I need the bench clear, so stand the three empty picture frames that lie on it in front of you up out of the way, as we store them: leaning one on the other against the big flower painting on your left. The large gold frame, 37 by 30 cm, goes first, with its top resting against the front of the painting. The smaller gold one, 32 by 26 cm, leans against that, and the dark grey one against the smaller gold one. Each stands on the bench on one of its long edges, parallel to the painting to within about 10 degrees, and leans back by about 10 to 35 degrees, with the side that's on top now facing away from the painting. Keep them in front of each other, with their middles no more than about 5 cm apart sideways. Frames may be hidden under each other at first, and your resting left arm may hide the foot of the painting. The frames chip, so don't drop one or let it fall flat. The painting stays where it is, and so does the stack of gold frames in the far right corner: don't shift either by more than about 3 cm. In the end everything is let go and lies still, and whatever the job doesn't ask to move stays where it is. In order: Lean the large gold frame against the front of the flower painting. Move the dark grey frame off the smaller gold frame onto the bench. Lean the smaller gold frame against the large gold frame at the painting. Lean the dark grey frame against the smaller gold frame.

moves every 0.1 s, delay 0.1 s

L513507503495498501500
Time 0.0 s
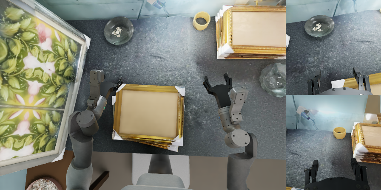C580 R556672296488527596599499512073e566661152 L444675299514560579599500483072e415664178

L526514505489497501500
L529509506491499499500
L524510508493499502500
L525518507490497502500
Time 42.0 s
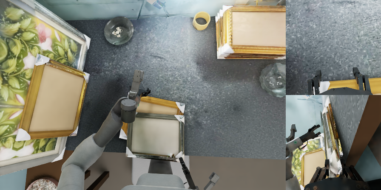C580 R522716201463515592505599486024e575634121 L473710291510585551598501478071e413660201

R500501499500499500477
R500483505
R500465511
R513459511500502500490
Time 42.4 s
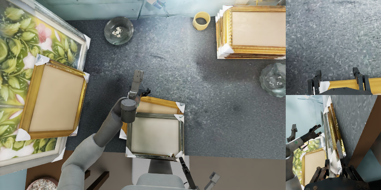C580 R522710203463515592505599486022e578630120 L473710291510585551598501478071e413660201

R525464508500504500480e514468489
R535481502500506500481e508476492
R536490499501506501481
R537497498500506501481
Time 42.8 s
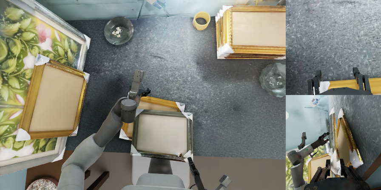C580 R533701205469515594504599485020e582622117 L473710291510585551598501478071e413660201

R522498498500503501490
R522498498501503501490
R530497498501505501490
R538498499501506500490
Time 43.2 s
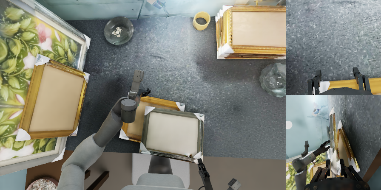C580 R544701204475515596501599484020e584619117 L473710291510585551598501478071e413660201

R522498499501503500490
R522498499501503500490
R529497498501505501490
R538498498501506501490
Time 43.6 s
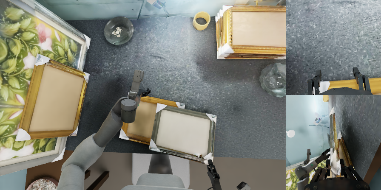C580 R555701203482515597500599485020e585617116 L473710291510585551598501478071e413660201

R522498499500503501490
R522498499500504500490e497496497
R530497499501505501490e495496496
R539497498501507501490
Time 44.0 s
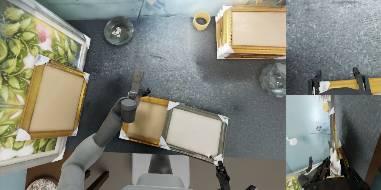C580 R567702202488516598497599484020e586615116 L473710291510585551598501478071e413660201

R524497499501504500490
R522498499501503500490
R530497499501505501490
R539497499501506501490e495499497
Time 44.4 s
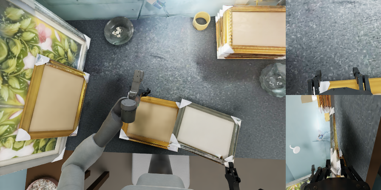C580 R578702201495515599495599484020e585614116 L473710291510585551598501478071e413660201

R522497499501503500490e492500496
R523499499501504499490
R526500499500504501490
R529499499501504500490
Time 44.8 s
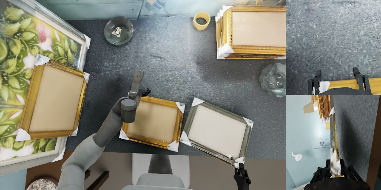C580 R589702200501516599493599484020e584614115 L473710291510585551598501478071e413660201

R521498500501503500490e493504498
R516501500e490507497
R514502500
R512503500
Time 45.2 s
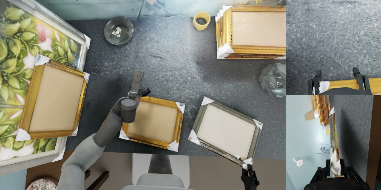C580 R598703199505516599492598484020e583616115 L473710291510585551598501478071e413660201

R509501500
R508500501
R507500501e492507499
R507500501e490508498
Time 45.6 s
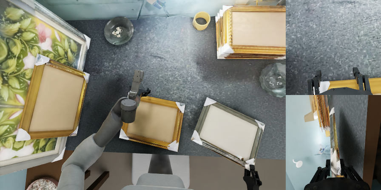C580 R600705198504516599492598484020e583617115 L473710291510585551598501478071e413660201

R509501501
R506500501
R502498502
R501497502
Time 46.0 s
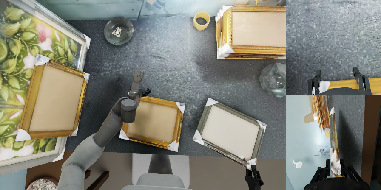C580 R602706197505516599492598484020e581619115 L473710291510585551598501478071e413660201

R501497502
R501496502
R501496502
R501496502
R501497502
R500497502e496502499
R500497502
R501497502
R501497502
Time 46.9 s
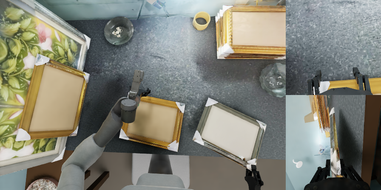C580 R602706197505516599492598484020e580620115 L473710291510585551598501478071e413660201

R501497502
R501497502
R501505502502501500490 L500511500
R501514502 L500521500
R500518501 L499527495500499499500
R500517500 L499526493
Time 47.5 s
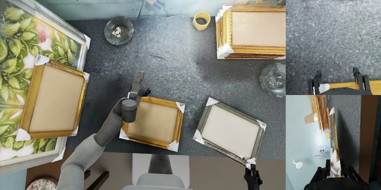C580 R603709198506515599492599486020e579624116 L473715292511585552598501479071e412660201

R499515499501501500514e490518506 L500517478499498500500
R499514499501500500506e488518505 L500506467500496500500
R501509500 L503501472
R502511499 L502501472499497499500
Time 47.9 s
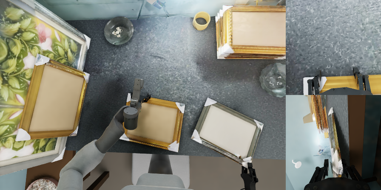C580 R602715198506514599492599487027e577630119 L473721284509585553599501483071e410661194

R500514498 L501500467500496500500
R499512498 L503501472
R499510499 L503502470499498499500
R499510499 L501500467499496499500
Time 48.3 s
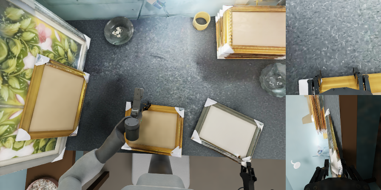C580 R603718197506513599492599487026e576634121 L472720273506584553599501488071e409662187

R499509500e492509503 L503502471
R499505500499500500523e492505500 L502487488499499499500e505503484
R502501500500501500523 L499470501500499498500e508504489
R501501499500501500515 L501466505501499496500
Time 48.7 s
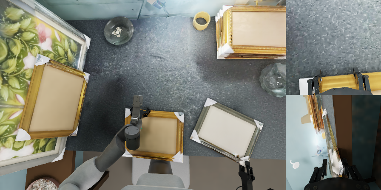C580 R603721197506513599492599487040e574637122 L472717265505585552600500490071e408662180

R500502487 L495470498501498489478
R499502476 L490472489501497483478
R487503473498498500500 L482477485501495481485e468477462
R477503475498496500500 L483481483501495481500e469472459
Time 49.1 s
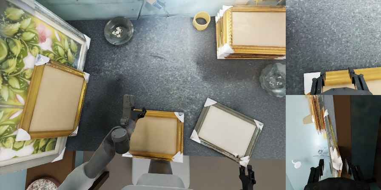C580 R602720192506512599492599488048e573637122 L470706264519583553598482494051e403658173

R468503485499496500500e483498493 L484486485501496484500
R466502494499496499500 L486489487500497487500
R463500499500495499500 L487490487500497488500
R477501498499497500500 L492494493500498493500
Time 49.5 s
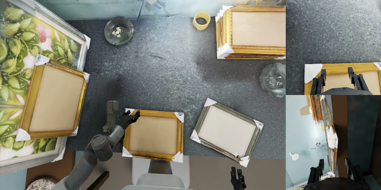C580 R590720188500513599494599487048e569635120 L465700258535576555591460498050e393648160

R476502498499497500500 L492494492500498493500
R468502498499495499500 L492489491501498489500
R461502498499494500500 L488489488500497488500
R461501498499495500500 L488489487500497488500
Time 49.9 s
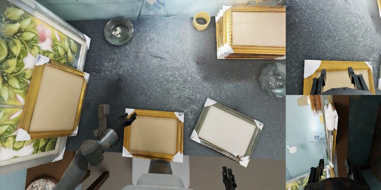C580 R578720188494513599496599487048e566634118 L462696255543570557585447501050e388639153

R461501499499494499500 L488488488500497487500
R462502499499494499500 L488488488500497487500
R463502499500494499500 L486489489500496488500
R461501498500493500500 L486489488499496487500
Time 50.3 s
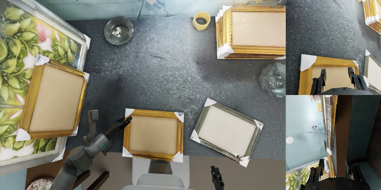C580 R563720189486513598498599486048e562633117 L458690251554560559573432503050e386629144

R463501499499494500500 L487489489499497488500
R464501499499494499500 L487489489500497488500
R462501498499493499500e505498500 L487487489500496487500e513490479
R464501498499493499500e509499501 L487488490500496488500e513492481
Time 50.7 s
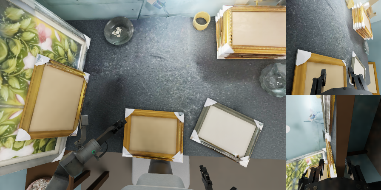C580 R549720189478513597501599486048e560633116 L454685246562549561558419506050e389623136

R463501498500491500500 L487487491500496488500
R462501498500491500500 L487486490500496487500
R465501499499493499500 L487488490500497487500
R466500499499494499500 L488489491500497488500
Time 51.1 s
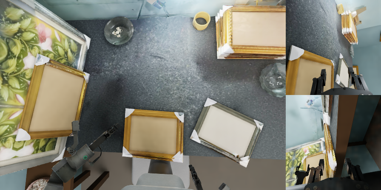C580 R535720189467514594503599487048e562633116 L450679243568537564542409508050e393619130

R469500499500494499500e504502502 L489489492500497489500
R474501499500494499500e507503503 L491490492499497491500e513501489
R478501499500494500500 L492492494499498493500e514504490
R485501499500497500500 L494493498501498495500
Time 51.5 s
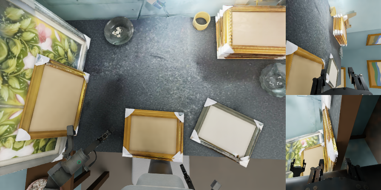C580 R523720189460514591506599487048e562633117 L446675239571527565528404510050e396618126

R493501499 L494493498501498495500
R497502499e507501502 L494493496500498494500
R499502498e510501502 L494494495500498494500
R498502498 L495494496500499494500e511505494
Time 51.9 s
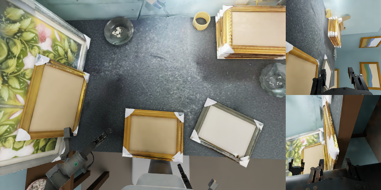C580 R521720189460513590506599488048e563634117 L444672238571521567520402509050e398618124

R498502498 L496495497500499496500e511507495
R499502499 L495494499501498496500
R499502498 L496494497501499495500
R499502498 L496496497500499496500
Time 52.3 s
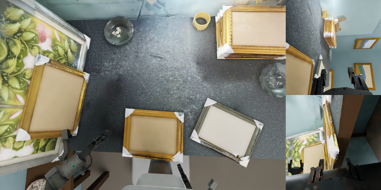C580 R521720189459513590506599488048e564634118 L443669236572515568512401509050e401620123

R499502498 L497498499e506503497
R500501499e506500501 L498499500e506504497
R499501499e506500501
hold
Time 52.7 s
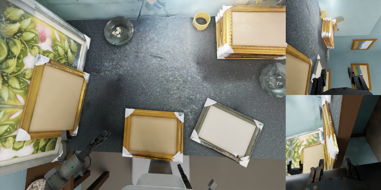C580 R521720189459514590506599487048e565634118 L442669236571514568511401510050e402620122

hold
hold
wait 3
R499502510499499500500
R497502520
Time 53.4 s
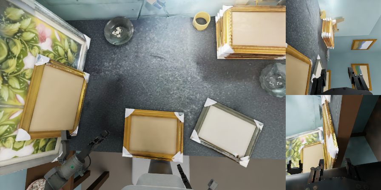C580 R520721190458515590506599486048e566635118 L442669236571514569511401510050e403620122

R495500527500500499500
R494501526499500499500
R496499516500500500460
R498498506501500501460
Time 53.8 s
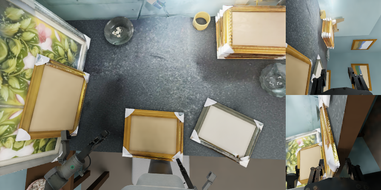C580 R519722198459517589507599485042e566636119 L442669236571514569511401510050e403620122

R499500500500499500464
R499500499500499500478
R499500499499500500478
R499501498499500500478
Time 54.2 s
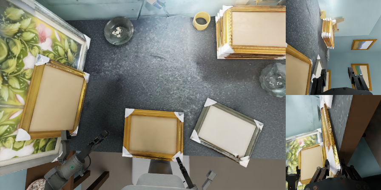C580 R519721199458516589507599486024e567636119 L442669236571514569511401510050e403620122

R499486502500500500490
R500472506501500501490
R500468507502500501490
R502470509502499501480
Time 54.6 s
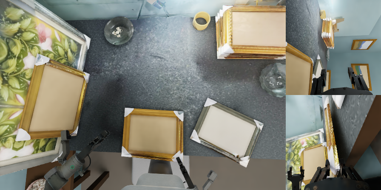C580 R519714201458515590506599486021e568632117 L442669236571514569511401510050e403620122

R504468513502498501481
R505470513502497501482
R509473520502494502482
R514480526501492501482
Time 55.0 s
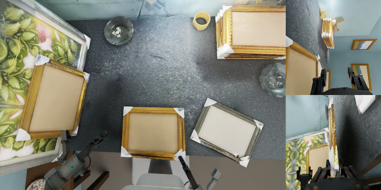C580 R521703207453514587505599487019e575626116 L442669236571514569511401510050e403620122

R518480530502491500490
R510485520502493501490
R511487521502493501490 L505505504500502498500
R515489526500491501490 L510510508500504497500
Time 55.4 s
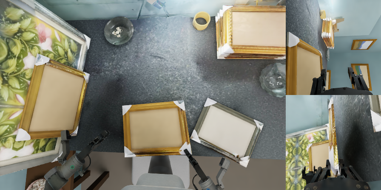C580 R526699215444513582506599488019e586625120 L442669237572514568510401510050e402622124

R520485534501489501490 L513511511500505496500
R513487524502492500490 L509508508500504497500
R513488523502492500490e514505514 L509508508500504497500
R515488526500490502490e516506518 L511510509500505497500
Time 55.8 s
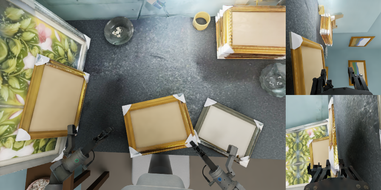C580 R532695225434514573507599487019e595626127 L446673240576511564506401509050e398628129

R521485535502490501490 L513512511500506497500
R514489525502493500490 L509508508500504498500
R514490523501493500490 L509508508501504497500
R516489526500490501490 L511510509500505496500e487510522
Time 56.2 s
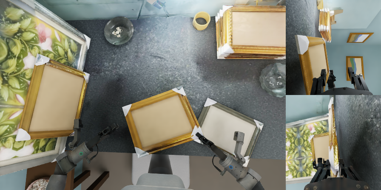C580 R538692234426513566507599488019e601628134 L450677243580508560503400509050e396633135

R520486534502489501490 L512512511500505496500e486511526
R514488525502493501490 L508508508500504498500
R514488525501493501490 L508509508500504498500
R516488526500491501490 L510510509500505497500
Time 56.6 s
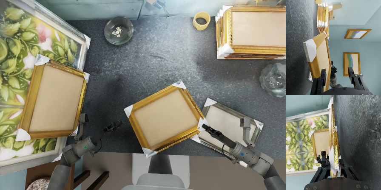C580 R545689243418513556508599489019e608630146 L454681246584504555499400509050e392637143

R519485533502491501490 L512511511500505497500
R514488525501493502490 L509508509500504498500
R511490521501494501490 L507507507500503498500e493505519
R510491518501494501490 L506507506500503498500e492503518
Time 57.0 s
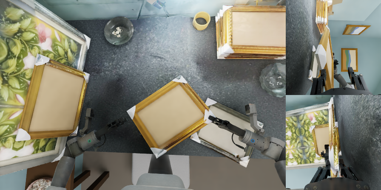C580 R551686252412513545509599489019e612631157 L457684250587501550496401509050e392642150

R510490518501495501490 L506507505500503498500
R508491516501496502490e507496523 L505505504
R506492512501497502490e508493521 L504504504500502499500
R503494508 L503502502e495499509
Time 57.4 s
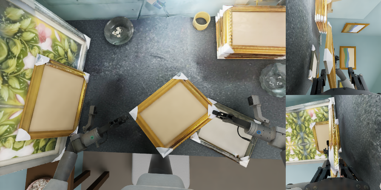C580 R555684258409513539509599490019e614632166 L460687252588499547494401509050e391644156

R502494506 L502501502e494497508
R503494506500498502490 L502502501500501499500
R504493507e504495514 L502502502
R503493509501498501490e505493515 L502503502500501499500
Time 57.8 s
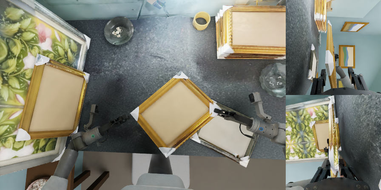C580 R556684260408513537509599490019e615631170 L460688253589498545493401509050e390644158

R503494508 L503503502
R502495506 L502502501e495498508
R501494503 Le494496506
R499496501e502497504
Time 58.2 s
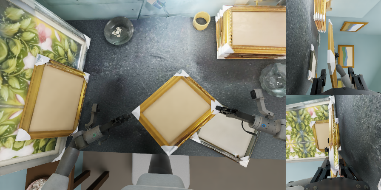C580 R557683262407513535510599490019e616629173 L461688253589497545492401509050e390645160

R499496501e502497504
R499495501
R500495501
R499495501
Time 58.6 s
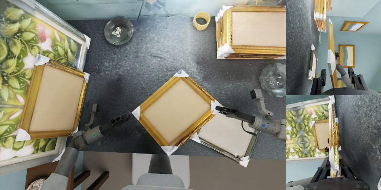C580 R557683262407513535510599490019e617628174 L461689253589497545492401510050e389644161

R499496501
R499496501
R499496501
R499496501
R499496501
R499496501
R499496501
R499497501
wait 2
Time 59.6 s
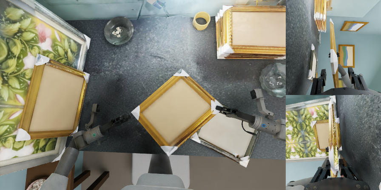C580 R557682262407512535509599490019e617628174 L461688253589497545492401510050e390645161

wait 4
L510500503
L518501505
L521500505
L512499503
L509499503
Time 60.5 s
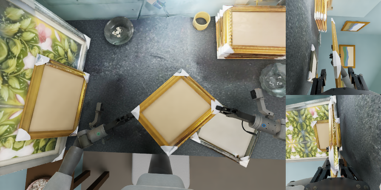C580 R557682262407512535509599490019e617628174 L467689255589498545492401510050e392647161

L510500503
L511500503
L509499502
L508500502
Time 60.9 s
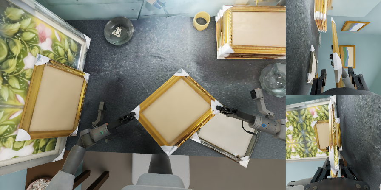C580 R557682262407512535509599490019e617628174 L470689256589498545493401510050e393648162

L509500502500500499500
L509500502
L506501502
L503500501500499500460
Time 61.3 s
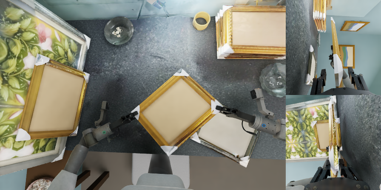C580 R557682262407512535509599490019e617628174 L473689256589497545492401509050e394650162

L501500500500499500460
L501500499500500499462
L500500500500500500481
L500501500499500500482
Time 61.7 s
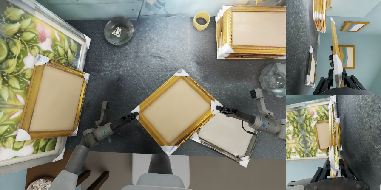C580 R557682262407512535509599491019e617628174 L473689257589497545491401509019e395650162

L501501500499500500482
L501501499
hold
hold
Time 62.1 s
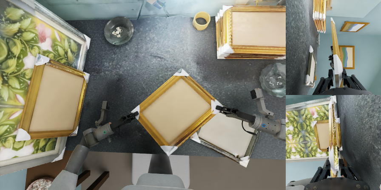C580 R557682262407512535509599490019e617628174 L473689257589497545491401510019e395650162

hold
R500501500500499500532
R500501500500499500532
R500501500500500500527
R501504499499500499508 L500497501
R501504498 L500497501
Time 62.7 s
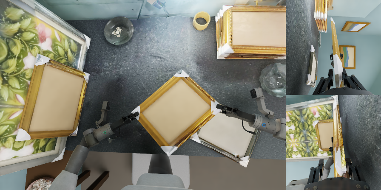C580 R557681263407510535507599491050e617629174 L474690256589498545492401510019e395650162

R501504498 L500497501
R501505498 L500497501
R516504494499506498500 L500497501
R530502489499512498500 L500497501
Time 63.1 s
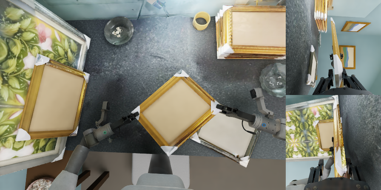C580 R558680263407509537506599491050e617628174 L474690256589498545492401511019e395650162

R527505486498509497500
R518511481498508497500 L489489500503498505490
R516512479498511497500 L479478500506497510490
R515516473497512497500 L473474499506496512490
